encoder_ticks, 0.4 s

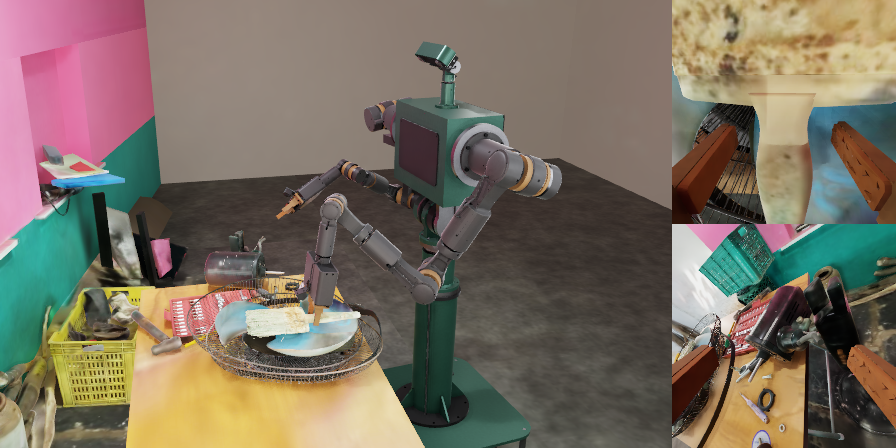R joints 80 -79 65 132 -7 -53 -130, 392 -339 191, 87 30 -40, 3 -83 -56, 72. L joints -110 -110 124 -103 12 122 -27, 472 222 107, 17 -1 -99, -8 -100 -1, 52. Camera 942 1678 911, -32 -88 -34, -94 34 0
2962,1151,2784,3548,1972,1450,568,72,798,796,3460,877,2182,3437,1739,52

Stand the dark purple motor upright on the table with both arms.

3077,1219,2750,3497,2178,1417,803,72,798,796,3460,877,2182,3437,1739,52
